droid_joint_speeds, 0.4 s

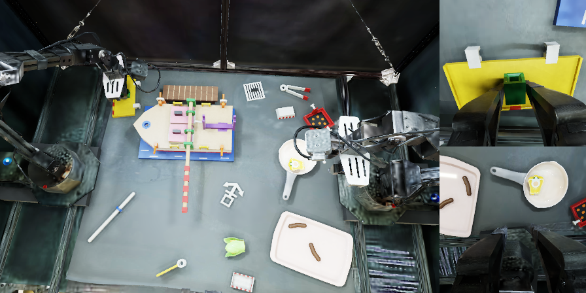R joints -5 -39 35 1 83 -5, 13 -276 233, 0 17 -99, 100 1 0, 28. L joints 67 6 36 -5 44 62, 297 337 26, 2 -8 -100, -99 -14 0, 24. Camera -208 -18 899, 35 2 -94, 6 -100 0

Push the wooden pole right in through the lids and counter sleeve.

[0.08, 0.30, -0.31, -0.06, 0.05, 0.34, 0.55, -0.01, -0.19, -0.14, 0.02, 0.29, -0.02, 0.81]
